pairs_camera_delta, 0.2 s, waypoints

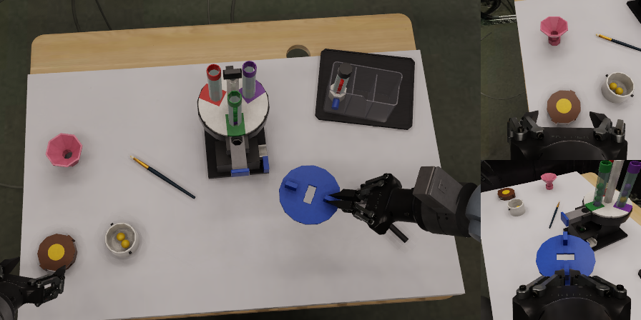R 152 66 1036, -66 -1 75, 36 -88 30, 8. L -339 177 1072, 9 -22 97, 99 16 -5, 80. Camera 1147, 0 -32 -95

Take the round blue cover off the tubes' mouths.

R: position x=+13 y=+18 z=+17 rotation rx=+0.2 ry=-1.2 rz=-4.8 grip=-8 | L: position x=+0 y=+0 z=+0 rotation rx=+0.0 ry=+0.0 rz=+0.0 grip=+1
